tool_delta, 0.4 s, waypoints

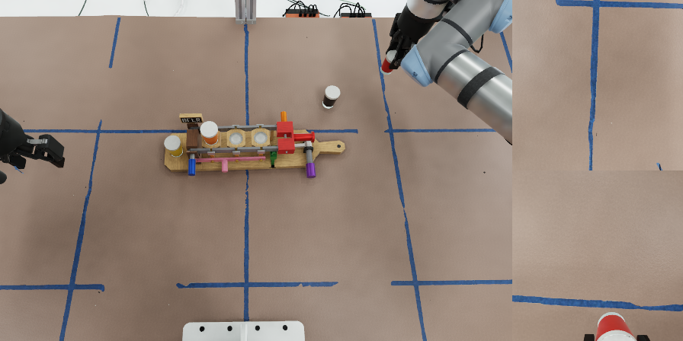R 373 715 589, 0 100 0, 4 0 -100, 41. L -432 643 256, 1 100 0, -100 1 -4, 72. Camera 813, 1 94 35, 100 -2 0

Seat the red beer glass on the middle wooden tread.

R394556441504500499460 L500500500500500500499
